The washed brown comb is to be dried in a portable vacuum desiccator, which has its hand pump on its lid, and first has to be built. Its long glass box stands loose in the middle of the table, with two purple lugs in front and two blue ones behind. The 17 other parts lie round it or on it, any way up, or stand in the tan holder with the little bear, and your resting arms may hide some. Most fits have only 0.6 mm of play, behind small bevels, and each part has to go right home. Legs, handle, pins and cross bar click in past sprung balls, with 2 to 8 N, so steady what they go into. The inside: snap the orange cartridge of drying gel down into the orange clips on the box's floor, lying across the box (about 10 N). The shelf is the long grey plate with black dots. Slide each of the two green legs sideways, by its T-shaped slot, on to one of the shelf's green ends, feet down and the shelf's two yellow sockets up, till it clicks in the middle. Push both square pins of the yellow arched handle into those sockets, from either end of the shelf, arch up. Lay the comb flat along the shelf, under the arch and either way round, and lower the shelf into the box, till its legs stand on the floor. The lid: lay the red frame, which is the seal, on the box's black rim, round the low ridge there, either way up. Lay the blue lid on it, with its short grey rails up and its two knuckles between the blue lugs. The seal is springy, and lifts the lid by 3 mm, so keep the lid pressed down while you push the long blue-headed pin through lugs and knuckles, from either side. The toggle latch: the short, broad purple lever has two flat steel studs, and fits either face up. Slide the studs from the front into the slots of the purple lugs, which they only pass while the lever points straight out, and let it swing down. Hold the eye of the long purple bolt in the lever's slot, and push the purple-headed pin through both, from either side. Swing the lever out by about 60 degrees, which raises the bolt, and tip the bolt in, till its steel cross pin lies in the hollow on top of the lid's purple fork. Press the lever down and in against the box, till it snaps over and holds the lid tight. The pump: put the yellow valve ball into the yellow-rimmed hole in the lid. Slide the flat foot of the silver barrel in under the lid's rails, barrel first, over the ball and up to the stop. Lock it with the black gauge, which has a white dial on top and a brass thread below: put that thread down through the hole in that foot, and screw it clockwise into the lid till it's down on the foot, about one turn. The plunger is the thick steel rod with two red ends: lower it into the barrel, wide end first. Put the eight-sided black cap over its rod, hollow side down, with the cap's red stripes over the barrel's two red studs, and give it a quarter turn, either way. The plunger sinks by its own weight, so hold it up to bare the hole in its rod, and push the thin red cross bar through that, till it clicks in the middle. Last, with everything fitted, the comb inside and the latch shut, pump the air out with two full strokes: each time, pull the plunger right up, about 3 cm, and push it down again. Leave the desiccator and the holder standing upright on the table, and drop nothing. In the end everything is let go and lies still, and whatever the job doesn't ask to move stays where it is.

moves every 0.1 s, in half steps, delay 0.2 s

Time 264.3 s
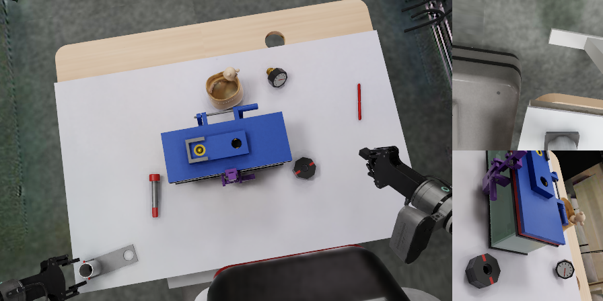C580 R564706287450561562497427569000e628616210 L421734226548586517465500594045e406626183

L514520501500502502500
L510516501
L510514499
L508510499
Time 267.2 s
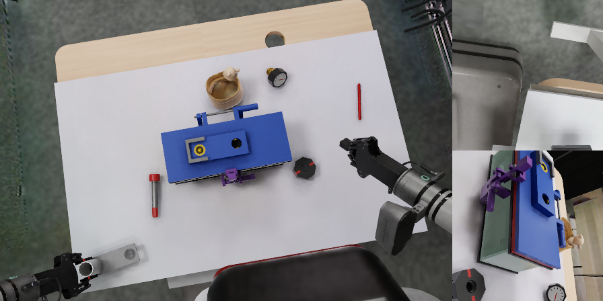C580 R551705292442555560485420559000e626622217 L426732227548586517466501594032e406624181

R370478556528458499500 L507376511
R370476554528456499500e449514634 L542416542502504502490
R368476556530456497500 L570456569500508502490
R366474557530458497500 L588480589502510500490
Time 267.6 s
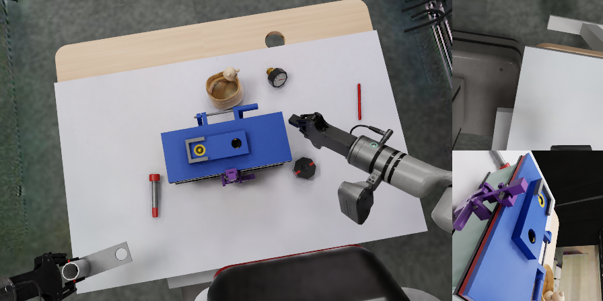C580 R526702303427546550468412535000e618629239 L429708230548586517466501594032e401608176

R366476551528456497500 L587492595504510502490e484540579
R417482528518474500500 L595496594504512502490e493552590
R467486507508490503500 L599496594504512500490
R496502496 L599496594504512498490
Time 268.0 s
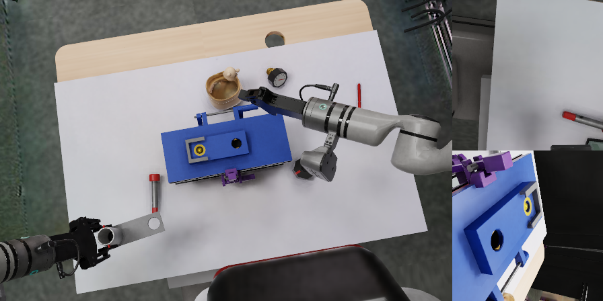C580 R502698314416540536459409507000e604628262 L446704246548587514469502595032e397610189

L599496594504512500490
L599494594504510500490
L603494594504510498490
L604496592502510498490
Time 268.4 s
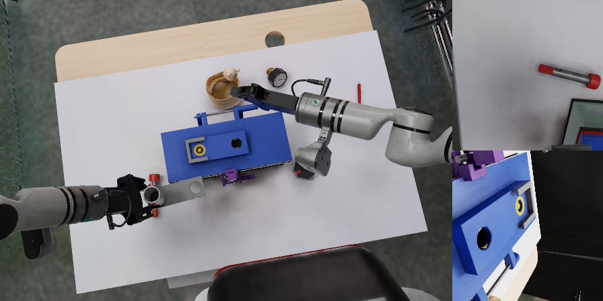C580 R500698314415539534460409505000e601628265 L466704265548587511474502597032e401620212

L604494590502510498490
L593516577502508500490
L580542566502508500490
L547530533
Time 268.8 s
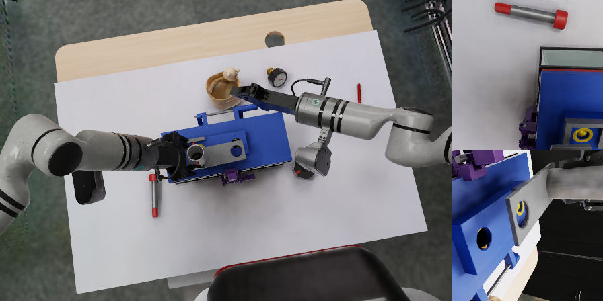C580 R500698314415539534460409505000e601628265 L485705284549587510479501598032e412625234

L523502508
hold
hold
hold
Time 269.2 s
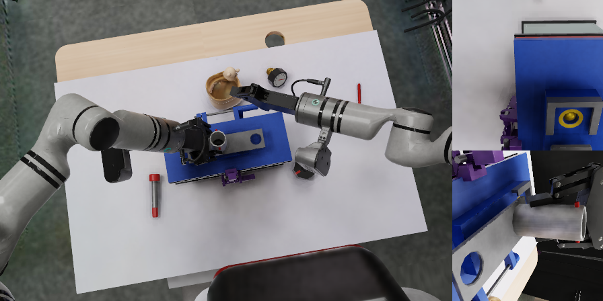C580 R500698314415539534460409505000e601628265 L493710290549587508483500598032e422628242

L500504502
L500508502
L500508502
L500510500
L500510500502498500490
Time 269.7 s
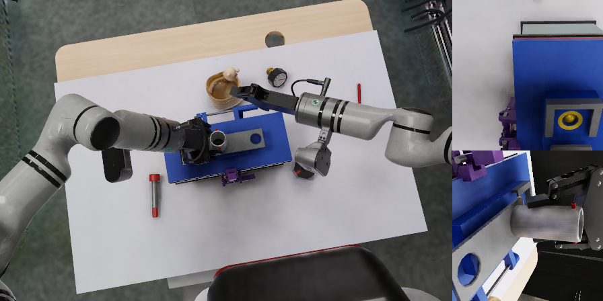C580 R500698314415539534460409505000e601628265 L493711290549587509483500598032e422629241

L500510500
L500506500
L500504500
L500504500
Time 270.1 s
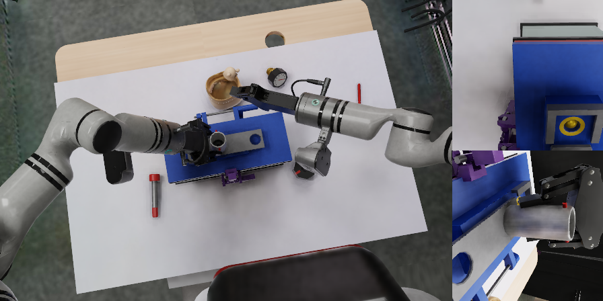C580 R500698314415539534460409505000e601628265 L493713290549587509482499598032e422630241

L500504502
hold
hold
hold
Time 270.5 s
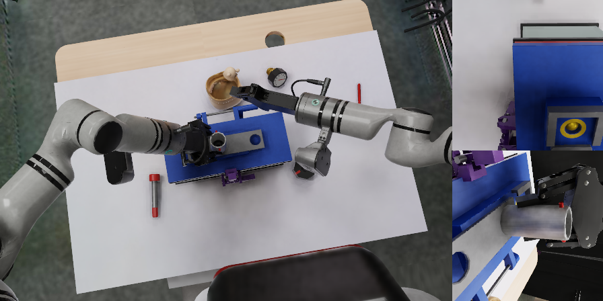C580 R500698314415539534460409505000e601628265 L493713290549587509482499598032e422630241

hold
L496500500
L490500499
L488500499
L490500499
L492500497
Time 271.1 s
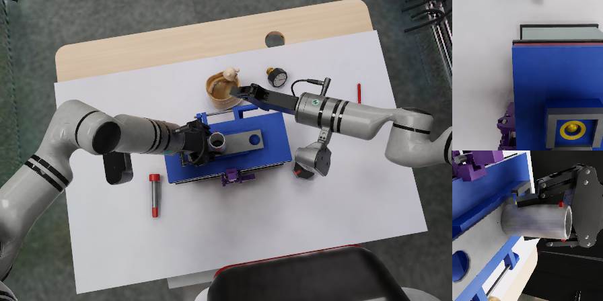C580 R500698314415539534460409505000e601628265 L493713290549587510482499598032e422630240

L492500497
L488500499
L486500499
L486500499
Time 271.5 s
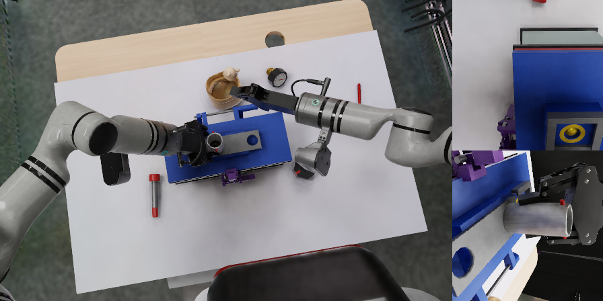C580 R500698314415539534460409505000e601628265 L492713290549587510482499598032e421630240

L486500497
L484500498
L484500498
L488500499
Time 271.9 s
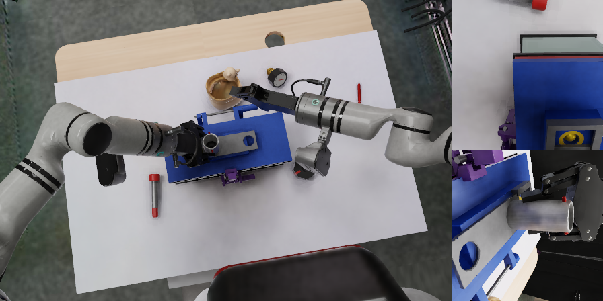C580 R500698314415539534460409505000e601628265 L489713289549587510482499598032e420630239

L488500499
L488500499
L486500499
L488500499
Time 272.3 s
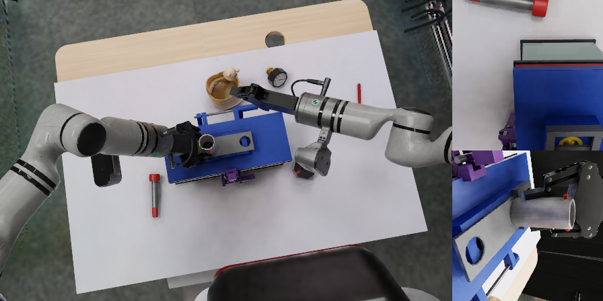C580 R500698314415539534460409505000e601628265 L488713289549587510482499598032e419629238

L488500499
L486500499
L486500499
L486500499
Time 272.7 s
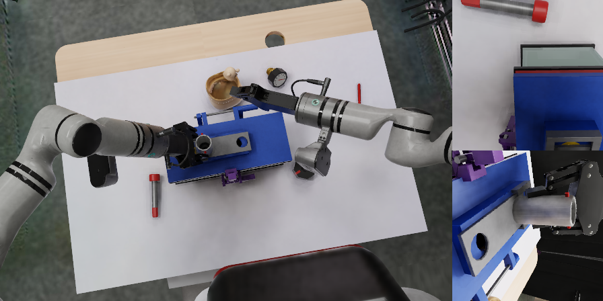C580 R500698314415539534460409505000e601628265 L486713289549587510482499598032e418629237

L488500499
L488500499
L488500499
L492500499
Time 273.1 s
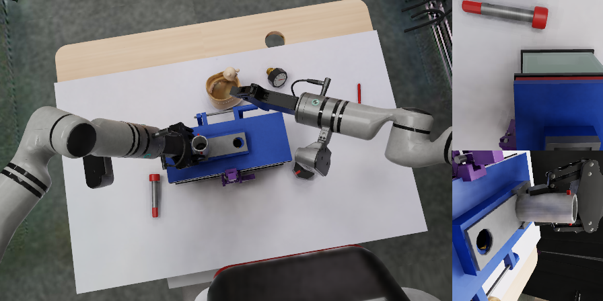C580 R500698314415539534460409505000e601628265 L484713288549587510482499598032e418629237

L494500499
L496500500
L496500500
L496500500
L496500500
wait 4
R548502519499536506540 L498500500500498500514
R597504538499570514540 L498500500500498500508
R631528533490584517540 L498500500500500500506
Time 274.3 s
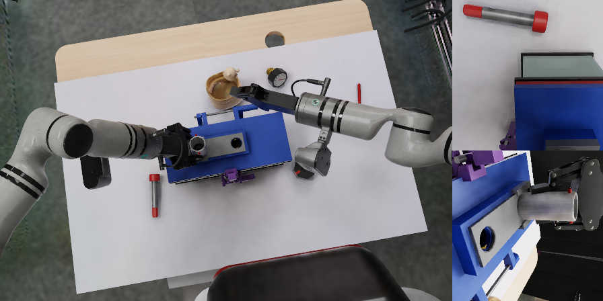C580 R501696316416537539461408505005e601630260 L483713288549587510482499598032e417629236

R626524530490582519526
R616516529492582521513 L492476499
R614516531494582520505 L480454496
R612514531494584522500 L470446497
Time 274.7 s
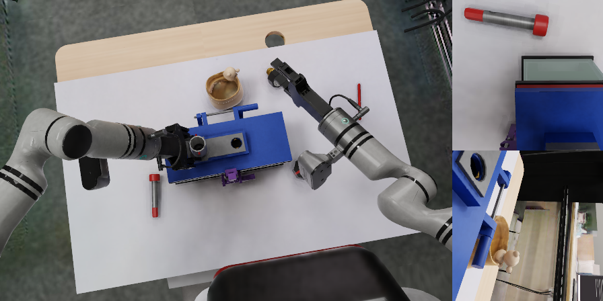C580 R526697326446530579480405522052e599648225 L482713288549587510481499598040e416628236

R609512533494584524500 L468448495
R605528520475586546500e471510529 L484470496
R599556499456586560500e495508550 L496492500
R551582467434566576500e518504542 L504500498
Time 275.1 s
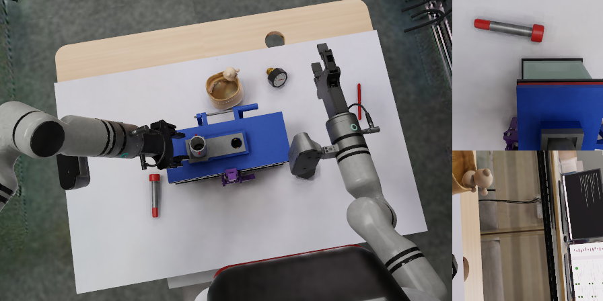C580 R545696333487525596505404526054e578654210 L477703287549587510481499598040e411623234

R504596442423544589500e548496543 L504500498
R459598422420522601500e588484549 L504500498
R432588415423510607500e617470556 L504500498
R426574414427504607500e633452561 L504500498
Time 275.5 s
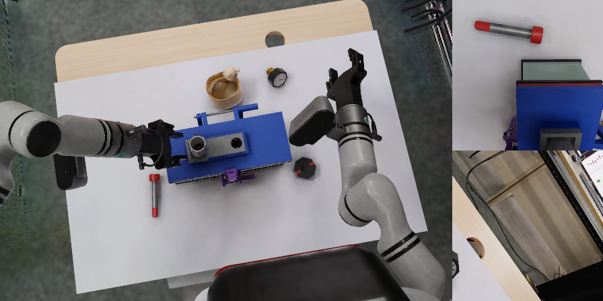C580 R556706330505552585553426542054e582654217 L476703287549587510481499598040e410623234

R431560419432502604500e638432572 L504500498
R464530452457502566500e593448551 L504498500
R498508484479504530500e549468529
R508498501495502506500
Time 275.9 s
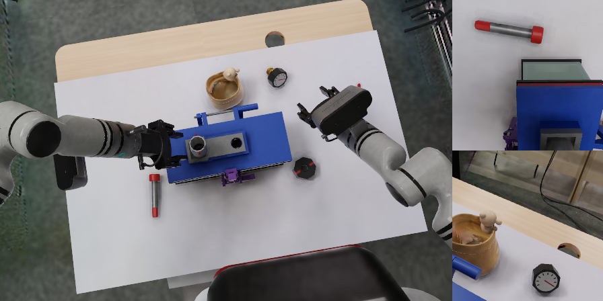C580 R543719316466574558581490558054e600649225 L477703287549587510481499598040e410623234

hold
hold
R504502500
R504502500
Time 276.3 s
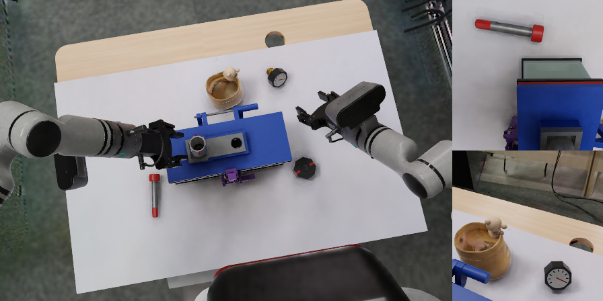C580 R543720315461574555582501558054e605645229 L477702287549587510481499598040e410623234

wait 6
R486518519
R472534539502500500500
R466526535
R462526535
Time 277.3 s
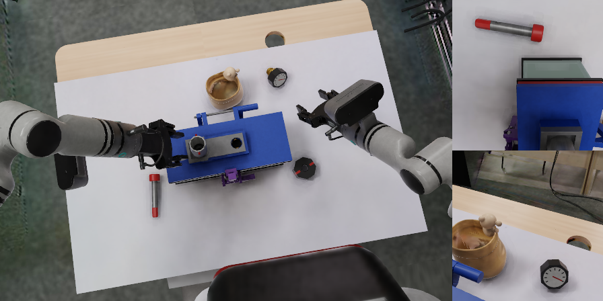C580 R543723318462574555582500557054e603646231 L477702287549587510481499598040e410623234

R464536543502500502500
R464526535
R467522531502500504500
R471526531
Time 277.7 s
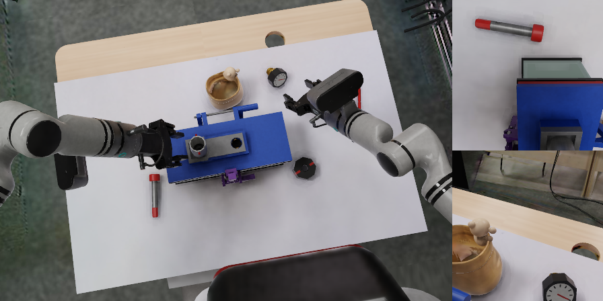C580 R537730326462574556582499557054e596648240 L477702287549587510481499598040e410623234

R473522530502498502500
R476512520
R482510516
R485514513
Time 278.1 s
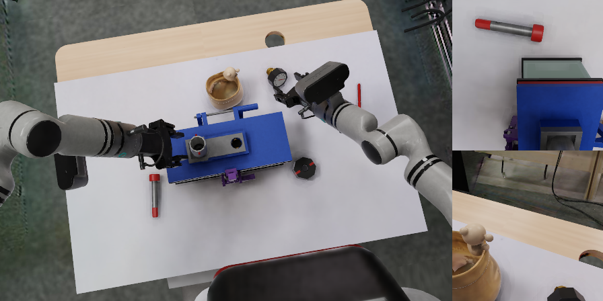C580 R532735332460572556582500558054e590647248 L477702287549587510481499598040e410623234

R487512511
R487508509
R489508509
R491506505
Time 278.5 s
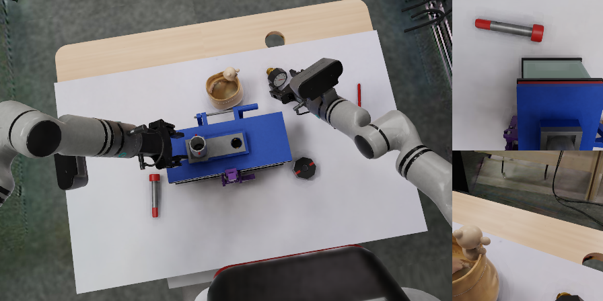C580 R530737334460572556582500558054e587646253 L477702287549587510481499598040e410623234

R493504505
R493506505
R493506507
R493502507
